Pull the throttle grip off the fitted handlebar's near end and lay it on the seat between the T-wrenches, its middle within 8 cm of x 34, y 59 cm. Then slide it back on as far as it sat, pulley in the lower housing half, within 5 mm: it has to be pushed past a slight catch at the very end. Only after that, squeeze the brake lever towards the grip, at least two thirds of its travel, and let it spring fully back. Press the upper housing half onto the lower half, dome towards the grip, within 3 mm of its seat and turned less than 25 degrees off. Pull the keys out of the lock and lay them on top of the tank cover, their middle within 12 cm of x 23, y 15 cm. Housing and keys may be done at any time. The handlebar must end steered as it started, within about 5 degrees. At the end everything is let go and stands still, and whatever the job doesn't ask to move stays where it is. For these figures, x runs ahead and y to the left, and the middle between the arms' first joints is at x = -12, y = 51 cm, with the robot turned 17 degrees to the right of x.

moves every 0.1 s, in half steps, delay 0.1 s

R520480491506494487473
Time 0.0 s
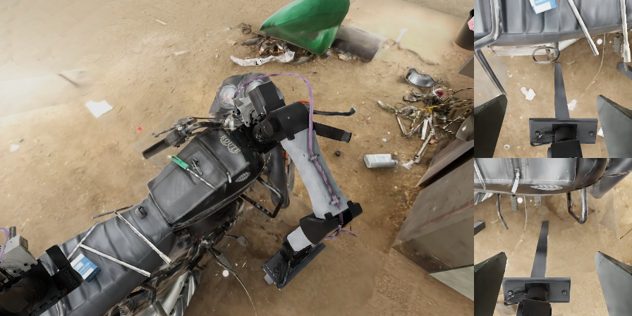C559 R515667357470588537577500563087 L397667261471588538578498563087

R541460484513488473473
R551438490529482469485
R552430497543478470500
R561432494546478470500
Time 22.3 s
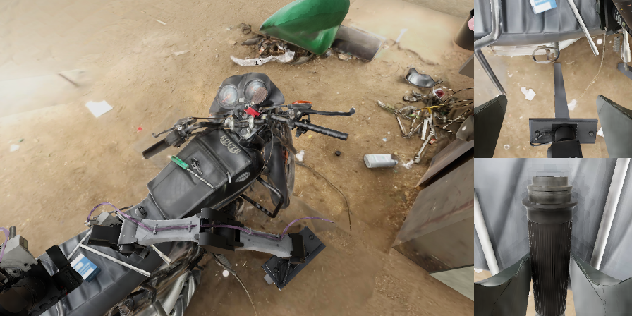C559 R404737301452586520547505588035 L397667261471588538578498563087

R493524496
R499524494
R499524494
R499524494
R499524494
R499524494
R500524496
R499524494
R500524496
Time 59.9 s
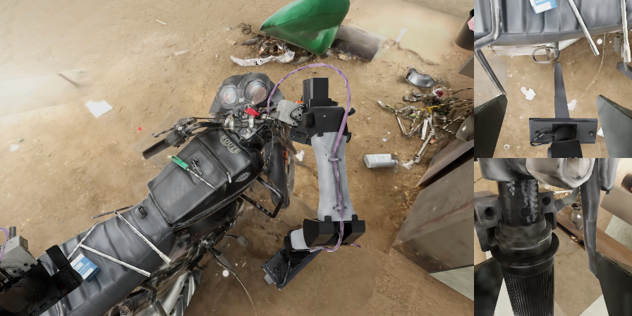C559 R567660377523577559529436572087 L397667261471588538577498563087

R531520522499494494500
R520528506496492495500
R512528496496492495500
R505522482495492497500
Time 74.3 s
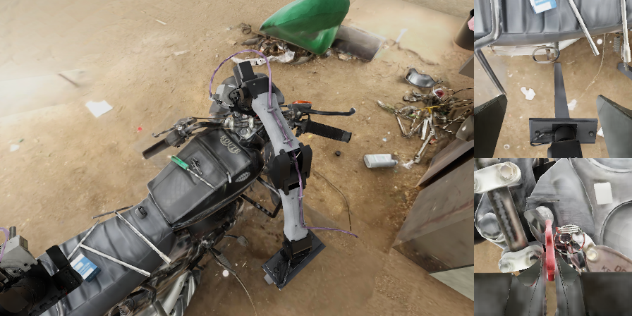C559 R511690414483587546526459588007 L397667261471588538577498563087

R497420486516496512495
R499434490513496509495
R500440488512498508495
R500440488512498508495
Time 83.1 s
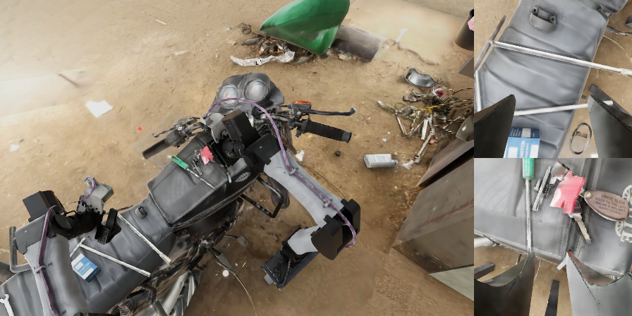C559 R484681359439567543561504579030 L404697309531580552589496455070

R527518503545530481500 L530536583518560497500
R528516504545530481500 L530542583518560497500
R527514513532528483500 L526530559516544498500
R529512521520524484500 L525536550513536499500
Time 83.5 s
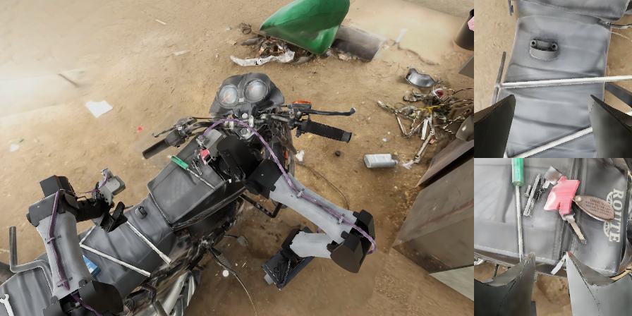C559 R484682354444556561565485574030 L406704320545578545573497432070

R523510527510518488500 L525534540510528499500
R518508521506514490500 L525540540507526497500
R512508518505510492500 L525538531503522495500
R511508516505508492500 L523534524502516494500
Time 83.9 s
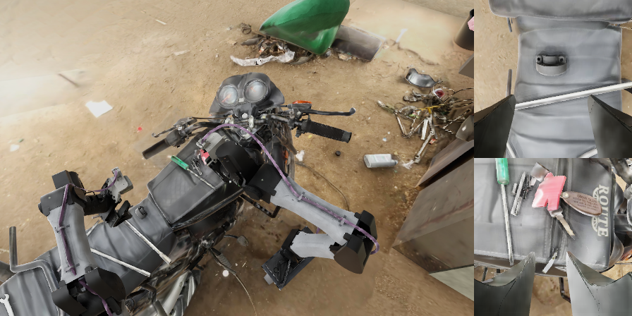C559 R486682355449554567569479570030 L407711325549577540564499423070

R509508515504508493500 L520526520503512495500
R507508514504508493500 L520522517503508495500
R507508514503508492500 L522522514502508494500
R509508513503508492500 L522526514499506494500
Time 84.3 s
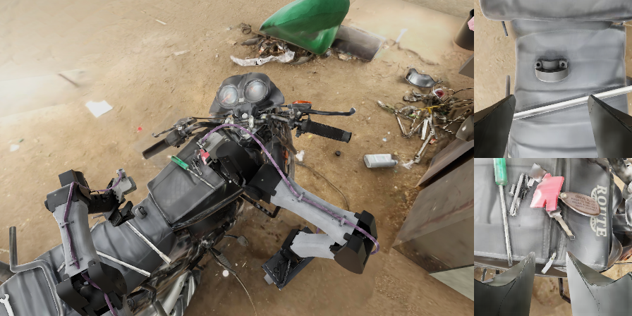C559 R486682355449554567569479569030 L408714327550578538561499421070

R509508513503506492500 L521532511497506493500
R509508513503506492500 L520534513497506493500
R509508513503506492500 L519534512499506494500
R509508513503506492500 L517526511499506494500
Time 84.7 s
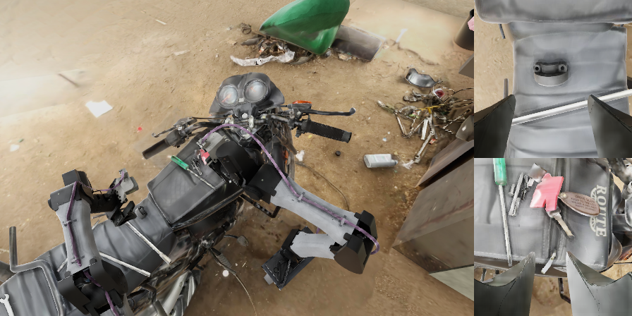C559 R486682356449554567569479569030 L408717327551578537561498421070

R509508513503506492500 L519520507499506494500
R507508512503506492500 L519520507499506494500
R505508510502504494500 L517516506499504494500
R502508508500504496500 L517514506499504494500
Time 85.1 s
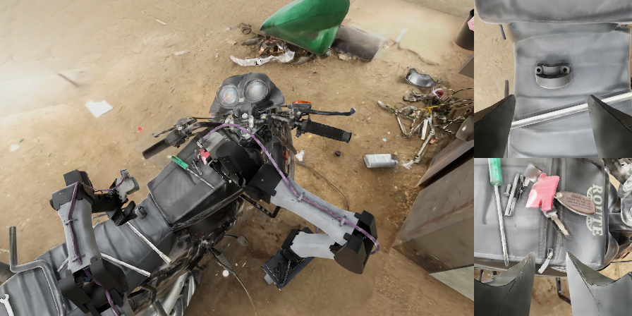C559 R487682356451553569570477567030 L408718328551578536560498420070

R501510506 L518514505499504494500
R501510506 L517514506499504494500
R500510504 L517514506499504494500
R500510504 L517514506499504494500
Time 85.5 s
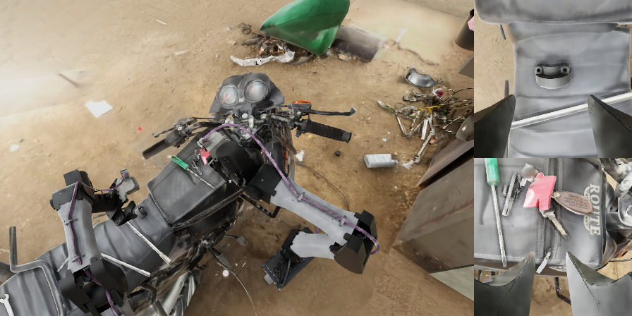C559 R487682357452553570571477567030 L408718328551578536560498420070

R498510503 L517514506499504494500
R498510503 L517514506499504494500
R498510503 L516510505500504496500
R498510503 L511504505
R498510503 L506500502
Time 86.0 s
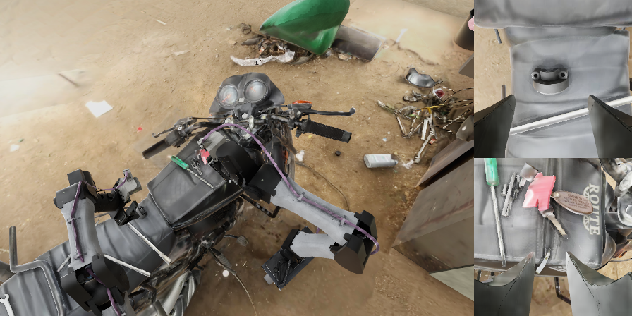C559 R487682357452553570571476566030 L410720328553578535559496420070

R498510503 L504500500
R498508503 L504500500
R499504502
hold
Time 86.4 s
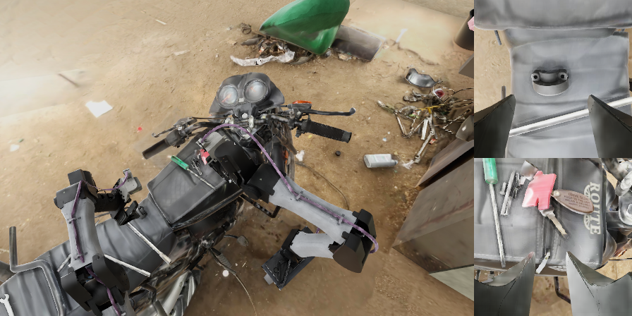C559 R487683357453554570571476566030 L410720328553577535559496420070

L504502500
hold
L502496501
L502496501
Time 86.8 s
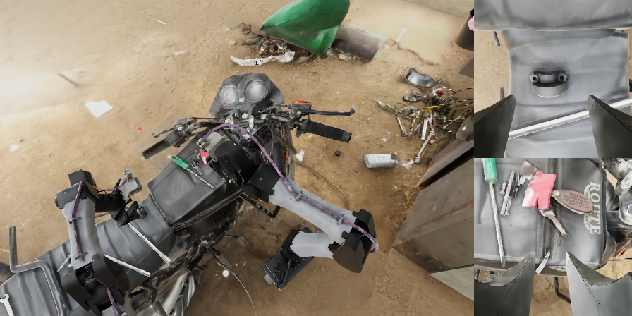C559 R487683357453554570571476566030 L410720328553577535559496419070

L502496501
L500496500
L502496501
L502512504498500499500
L504530505496500500500
L505544508
L505552503491498499500
L504544498489498498500
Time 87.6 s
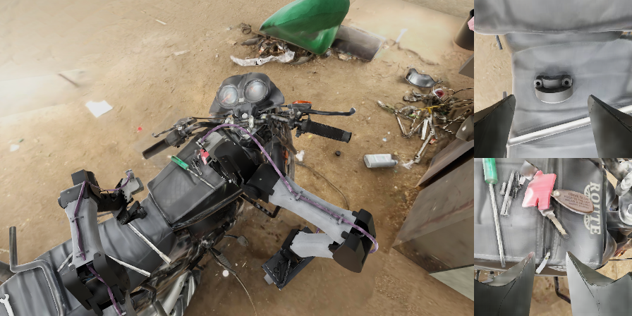C559 R487683357453554570571476566030 L411723330554577535558497419070

L501536498491498499500
L500530500493498500500
L500528500493498503500
L499524497493498503500
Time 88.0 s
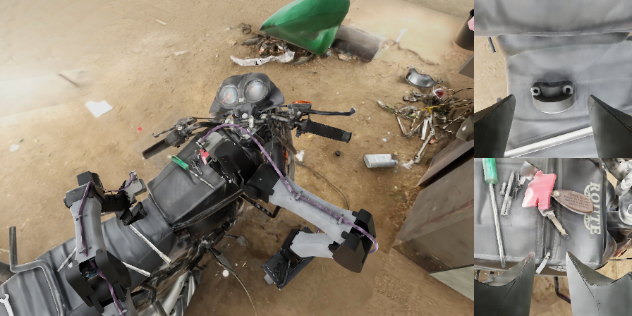C559 R487683357453554570571476566030 L411728331554577533558495418070

L500526496492498502500
L498528496492498502500
L497532498492498502500
L497528498493498503500
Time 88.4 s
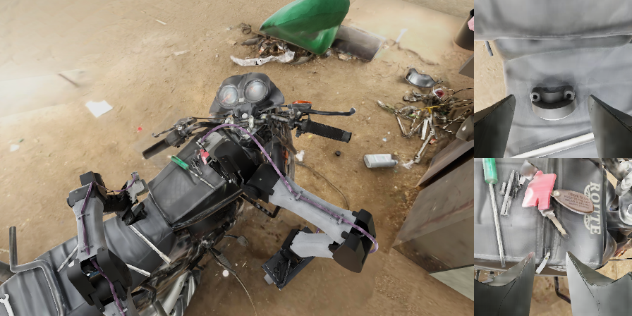C559 R487683357453554570571476566030 L412730331555577532557494418070

L495520497495496504500
L496514495493496503500
L495508492493496503500
L494502494495496504500
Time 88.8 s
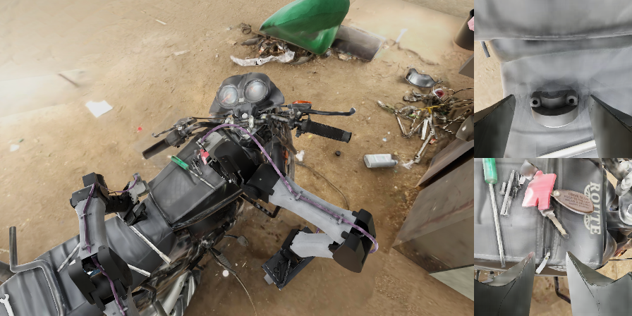C559 R487683357453554570571476566030 L412733331555577532557493418070

L494502494495498504500
L494504494495498504500
L496502495495498504500
L496502495495496504500
L496502495495496504500
L494502494495496504500
L493500496495498504500
L493500496495498504500
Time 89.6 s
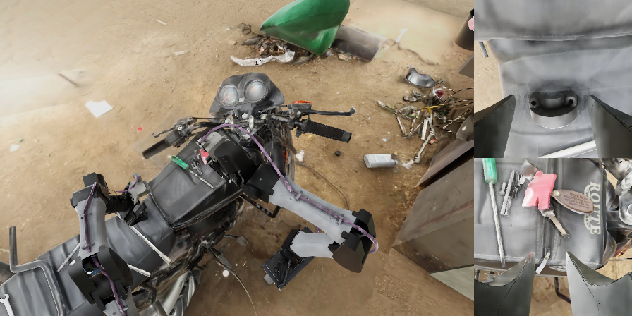C559 R487683357453554570571476566030 L413733331555577532557493418070

L493500496497498505500
L492500497497496505500
L493500496495496504500
L493500496495496504500
L493500496495498504500
L493500496495498504500
L492500497497498505500
L492500497497496505500
L492500497497496505500
L493500496495496504500
L493500496495498504500
L493500496495498504500
L492500497497498505500
L492500497497498505494
L492500497497498505494
L493500496495498504487
L492500497497498505487
L491500499497498505487
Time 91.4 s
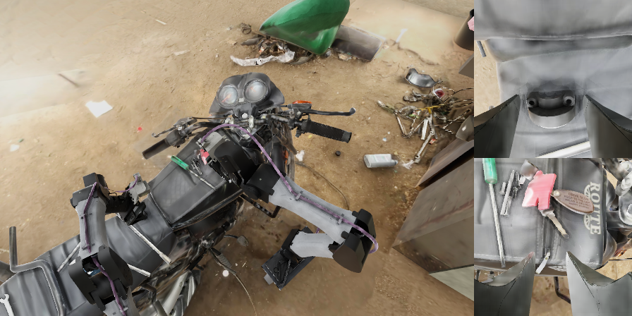C559 R487683357453554570571476566030 L413733331555577531557492418058

L491500499497498505487
L490500501498498506487
L490500501498498506487
L491500499498498506494
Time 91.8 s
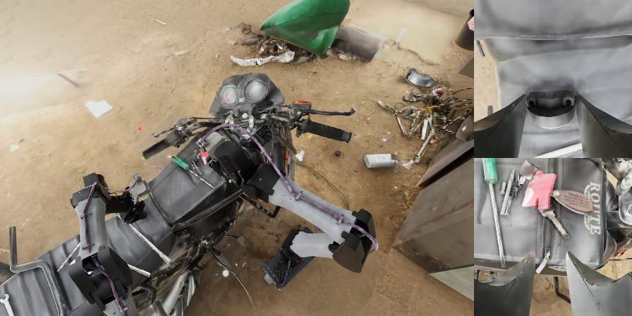C559 R487683357453554570571476566030 L413733331555577531557491419047

L491500499498498506494
L491500499498498506494
L491500499498498506504
L491500499
L491502499
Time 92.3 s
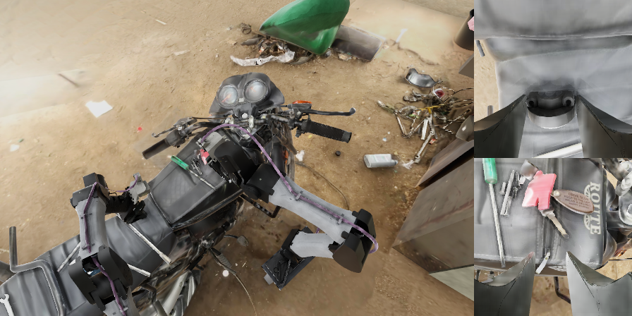C559 R487683357453554570571476566030 L413733331555577531558491419047

L493500500
L493500500
L493474500500496504500
L493446500498490503500
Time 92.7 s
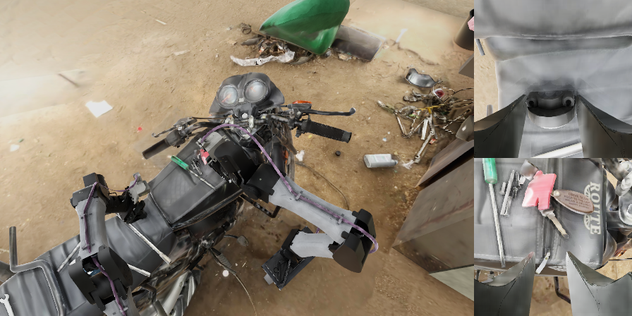C559 R487683357453554570571476566030 L413733331555578531558491419047

L496420502496480502500
L502398508497470501500
L516400508498460499500
L526398507498452499500
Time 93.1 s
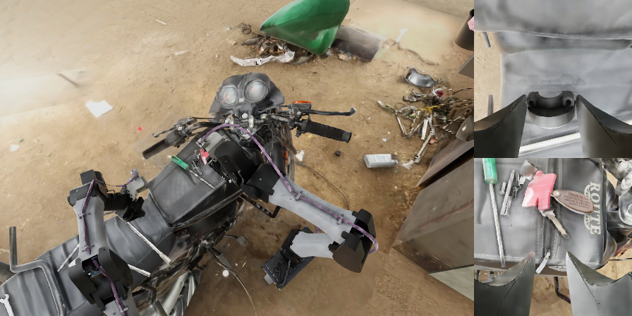C559 R487683357453554570571476566030 L412728331551579533565489425047

L534408503496446495500
L538428496489444491500
L537450491486442489500
L534460491484440488500
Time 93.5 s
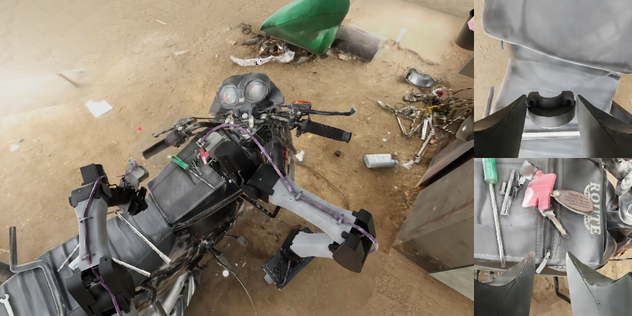C559 R487683357453554570571476566030 L417718334542580544581489442047

L534456491485440490500
L532450494487438491500
L531448496490438494500
L530452498491438492500
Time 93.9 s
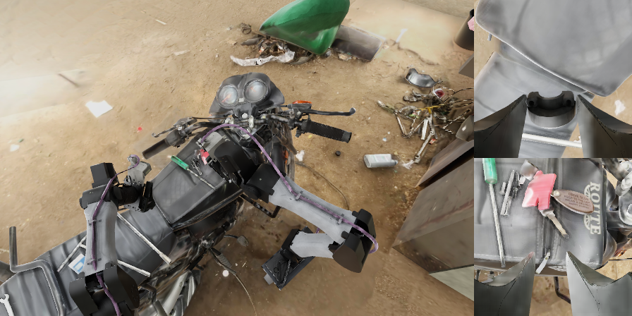C559 R487683357453554570571476566030 L423716334532582548593483467047

L526458500491438492500
L522464502490438494500
L520470506492438495500
L520472510492438495500
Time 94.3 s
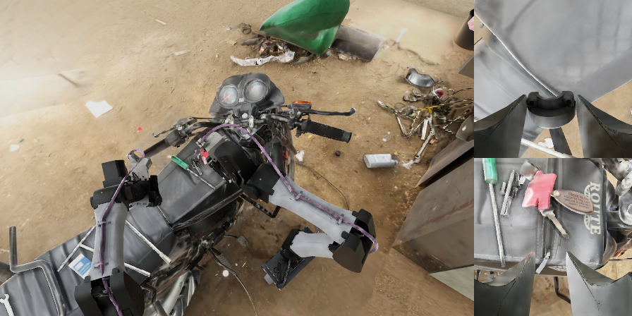C559 R487683357453554570571476566030 L428713335521584550598479495047

L516474512493438496500
L514474519495436497500
L510478525497436498500
L508482531497436498500
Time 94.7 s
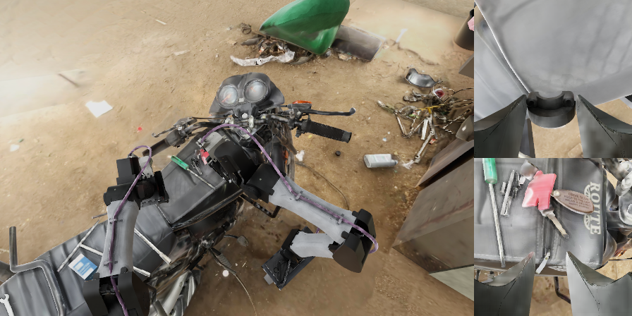C559 R487683357453554570571476566030 L433714337509587549595478523047

L505492537497436498500
L506508532492436495500
L506520528491442496500
L504518527494448498500
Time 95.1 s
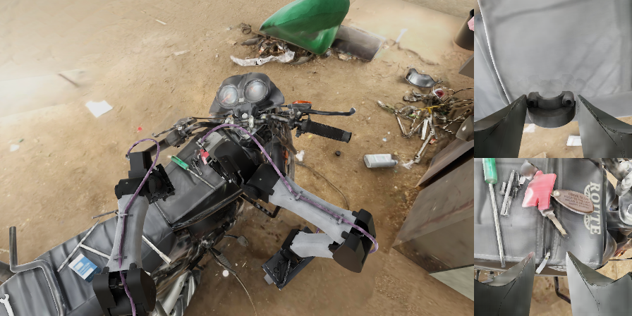C559 R487683357453554570571476566030 L437714342497588547584477548047

L499510523496456500500
L496508517498468499500
L491506513502478501500
L492508509501486503500
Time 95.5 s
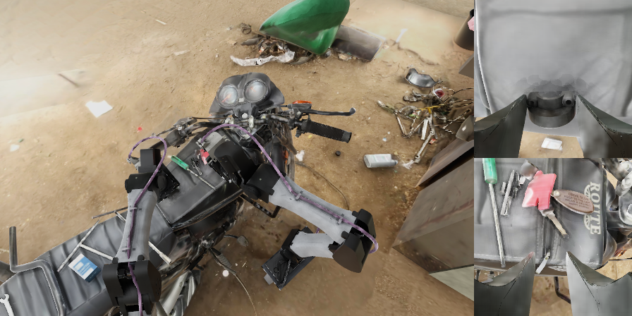C559 R487683357453554570571476566030 L439717345491590543574477563047

L493508507501490503500
L497514505499494502500
L498520503499494502500
L497526501496496502500
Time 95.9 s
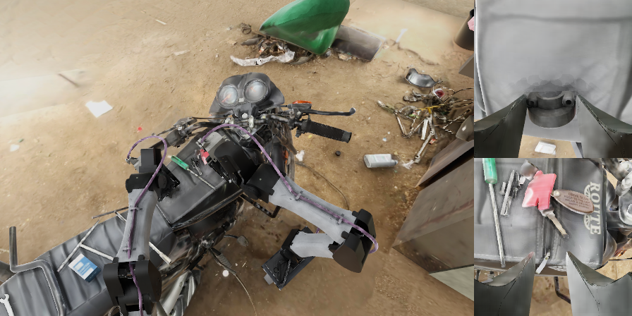C559 R487683357453554570571476566030 L439717346489589545572476565047

L496524495493496503500
L495518497496496502500
L495514497496496502500
L495514497496496502500
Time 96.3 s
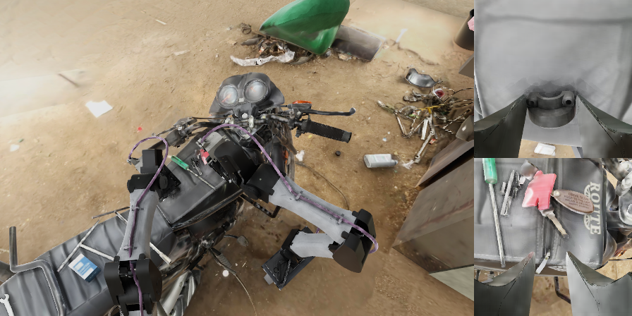C559 R487683357453554570571476566030 L439718346489589544572476565047

L495510497496496502500
L495510497496496502500
L495510497496496502500
L495510497496496502500
L493510496496496502500
L495510497
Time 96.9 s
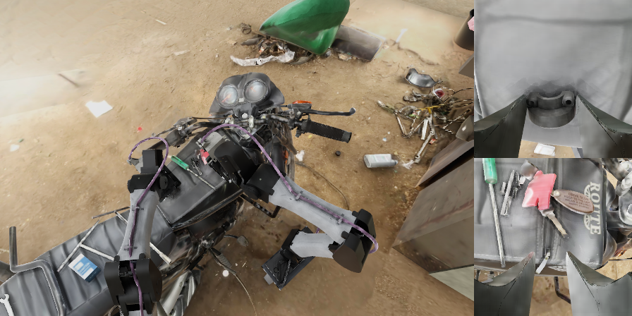C559 R487683357453554570571476566030 L439719346488589544571476566047

L495508497
L497508498
R500500500500500500538 L497504498496498502515
R500500500500500500538 L498502499496498502515
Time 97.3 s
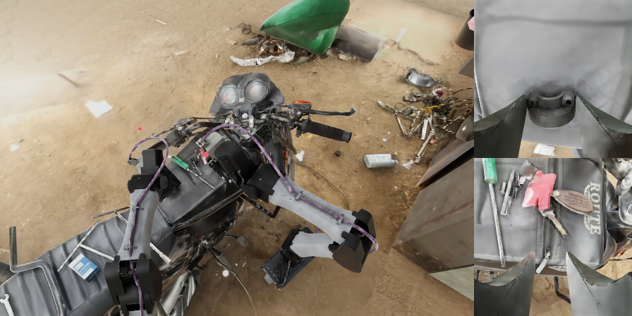C559 R487683357453554570571476566039 L439719346488589544571477566049

R500500500500500500521 L495478497497498501511
L493454496
L491432496
L486416500506500502500
